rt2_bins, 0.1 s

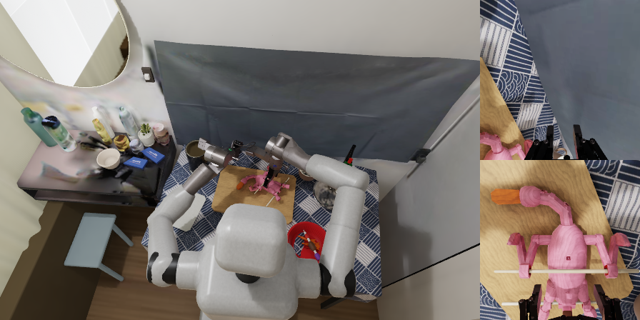R 490 -89 95, 1 2 -100, 83 -56 -1, 69. L 602 62 182, 70 -30 -65, 61 -22 76, 25. Camera -181 10 1243, 56 4 -83, 7 -100 0

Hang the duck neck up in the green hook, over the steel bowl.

0 128 129 120 127 128 128 1 128 128 128 128 128 128 162
